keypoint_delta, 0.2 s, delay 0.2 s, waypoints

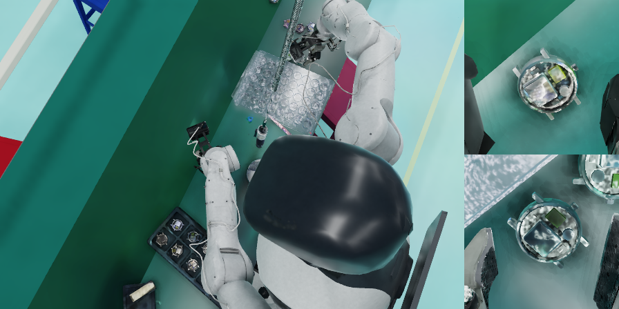R 264 1349 690, -33 93 -16, -45 0 89, 56. L -76 1339 315, -17 92 34, 91 1 42, 62. Camera 1372, 0 97 23, 100 0 0

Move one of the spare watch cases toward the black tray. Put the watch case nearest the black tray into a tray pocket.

R500506500498500504502500496 L502512500500499497508501503
